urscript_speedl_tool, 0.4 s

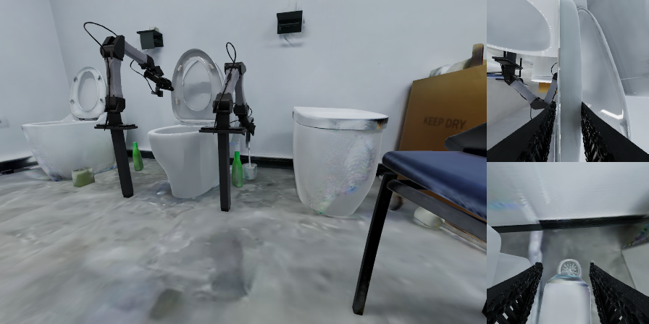R 38 201 1428, 24 72 65, 94 0 -34, 68. L -468 -104 1393, 84 54 -6, 9 -1 100, 36. Camera 527, 0 28 96, 100 0 0

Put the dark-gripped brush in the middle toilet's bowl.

speedl(in_tool([0.004, -0.002, 0.001, 0.00, 0.01, 0.00]), a=5) # right
rq_move(255) # right
speedl(in_tool([-0.021, -0.124, -0.015, -0.05, -0.06, 0.47]), a=5) # left
rq_move(161) # left
